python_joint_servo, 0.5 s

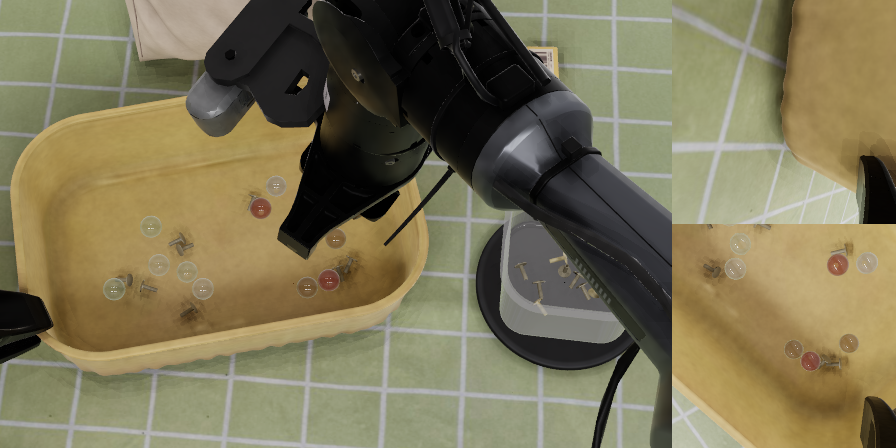R joints 37 126 -110 2 71 -22, 377 -6 100, 9 12 -99, 84 -54 1, 10. L joints 8 102 -35 -83 52 52, 299 186 65, 40 -71 -58, 28 -50 82, 13. Camera 14 -15 865, 40 2 -91, 4 -100 -1
right.servo_j([0.645, 2.204, -1.927, 0.035, 1.237, -0.385])
right.gripper.move(0.010)
left.servo_j([0.145, 1.782, -0.612, -1.448, 0.910, 0.916])
left.gripper.move(0.013)

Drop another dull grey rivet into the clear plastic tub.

right.servo_j([0.550, 2.046, -1.652, 0.019, 1.148, -0.609])
right.gripper.move(0.006)
left.gripper.move(0.011)
